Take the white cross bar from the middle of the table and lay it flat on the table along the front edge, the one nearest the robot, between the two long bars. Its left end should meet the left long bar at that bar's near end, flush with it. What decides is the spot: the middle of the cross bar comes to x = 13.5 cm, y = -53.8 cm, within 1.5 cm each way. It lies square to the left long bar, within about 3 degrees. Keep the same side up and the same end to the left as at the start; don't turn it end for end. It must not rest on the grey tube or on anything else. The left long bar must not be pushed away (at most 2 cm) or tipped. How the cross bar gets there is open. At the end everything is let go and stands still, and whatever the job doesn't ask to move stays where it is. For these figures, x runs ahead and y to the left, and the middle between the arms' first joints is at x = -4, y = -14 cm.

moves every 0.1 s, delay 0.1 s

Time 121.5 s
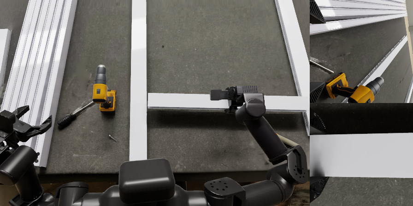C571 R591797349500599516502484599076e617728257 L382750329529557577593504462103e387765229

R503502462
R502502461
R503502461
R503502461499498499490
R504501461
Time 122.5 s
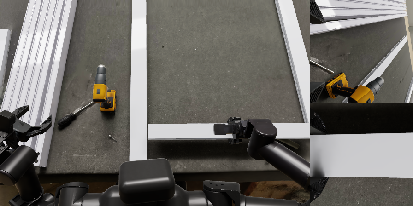C571 R592797312499599516499484599076e621685236 L382750329529557577593504462103e387765229

R502501461
R502501461
R502501461
R502501461
R502502461
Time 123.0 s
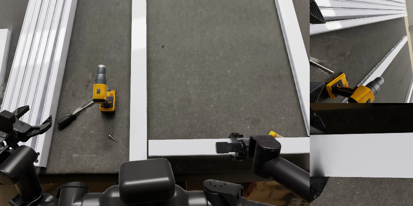C571 R592796293500599516498484599076e615671228 L382750329529557577593504462103e387765229

R503511466
R502518472
R501519475
R500519484
R500518492
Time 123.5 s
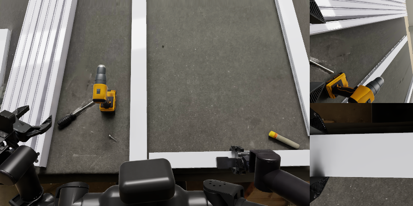C571 R593802280500599516499484599076e612667225 L382750329529557577593504462103e387765229

R500515496
R502513496
R502511497
R501509497
R501509497
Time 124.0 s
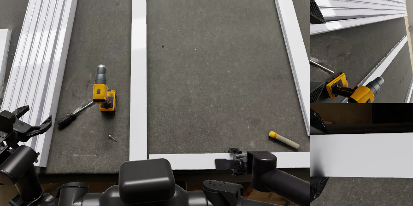C571 R593808279500599516499484599076e615671228 L382750329529557577593504462103e387765229

R502509497
R502509497
R502506497
R501504497
R501502498
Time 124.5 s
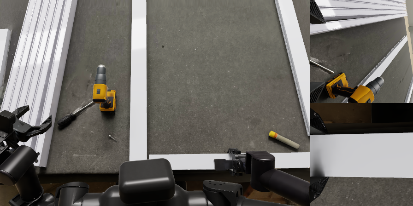C571 R593811279500599516499484599076e617674229 L382750329529557577593504462103e387765229

R501502498
R502502498
R502502498
R501501498
hold
hold
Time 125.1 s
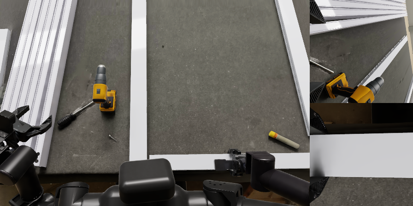C571 R593811279500599515499485599076e617674230 L382750329529557577593504462103e387765229

hold
R498502500
R496504500
R493505499
R495505500
R497505500
R500503501
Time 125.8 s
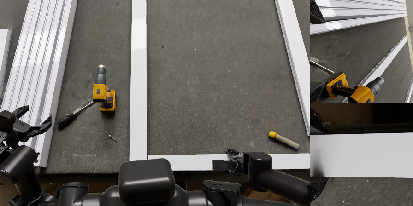C571 R591813278500599515499485599076e618677231 L382750329529557577593504462103e387765229

hold
hold
hold
hold
R500500500500500500529
R500500500500500500529
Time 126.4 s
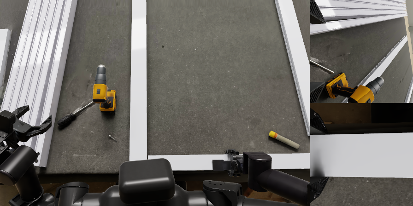C571 R592814279500599515499485599077e618677231 L382750329529557577593504462103e387765229

R500500500500500500525
R500500500500500500512
hold
hold
hold
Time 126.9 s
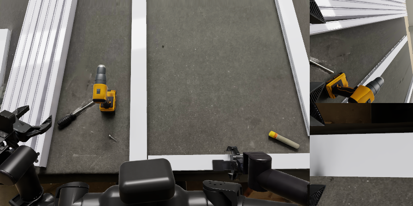C571 R592814279500599515499485599103e618676230 L382750329529557577593504462103e387765229

hold
R500490500
R500480500
R500468500
R500461500
R501466502
R501474503
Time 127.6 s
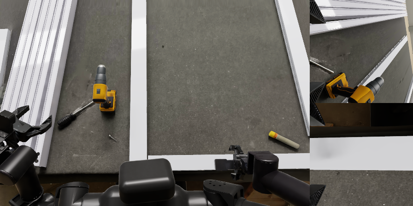C571 R591801278500599515499485599103e612666225 L382750329529557577593504462103e387765229

R500486501
R501495501
hold
hold
hold
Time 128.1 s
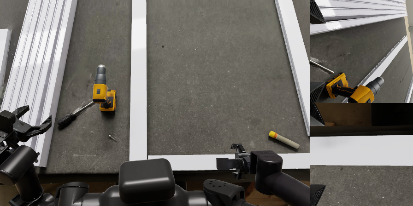C571 R592796279500599516499484599103e608661221 L382750329529557577593504462103e387765229

hold
hold
hold
hold
hold
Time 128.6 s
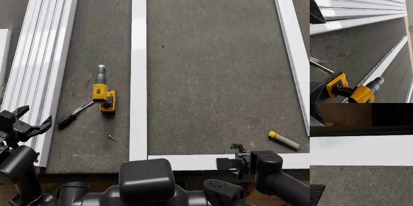C571 R592796279500599516499484599103e608661221 L382750329529557577593504462103e387765229

hold
hold
hold
hold
hold
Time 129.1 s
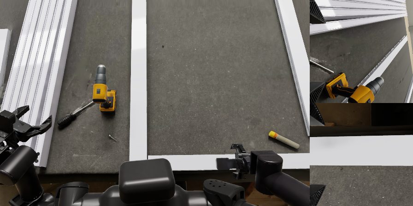C571 R592796279500599516499484599103e608661221 L382750329529557577593504462103e387765229

done
